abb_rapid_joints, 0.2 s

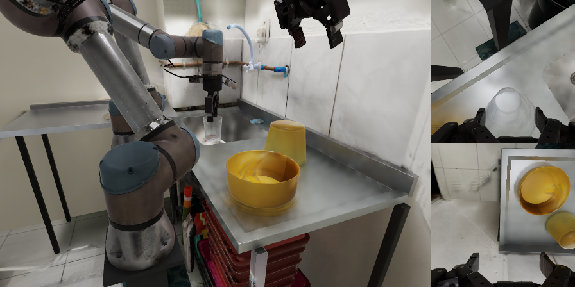R joints 45 -127 110 -95 -69 -42, 376 -347 438, 50 0 -86, -2 100 -1, 88. L joints 42 -106 129 -112 -90 -15, 327 125 166, 0 0 -100, 53 85 0, 75. Camera 8 -755 442, 33 87 -38, 94 -35 0
T_ROB_R: MoveAbsJ [44.7,-127.1,109.9,-94.6,-69.2,-42.1], vmax, fine, tool0;
T_ROB_R: g_MoveTo 87.6;
T_ROB_L: MoveAbsJ [42.2,-106.2,129.2,-112.2,-90.0,-15.2], vmax, fine, tool0;
T_ROB_L: g_MoveTo 75.0;

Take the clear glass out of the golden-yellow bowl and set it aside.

T_ROB_L: MoveAbsJ [44.6,-110.8,134.6,-113.1,-90.0,-14.8], vmax, fine, tool0;
T_ROB_L: g_MoveTo 34.9;
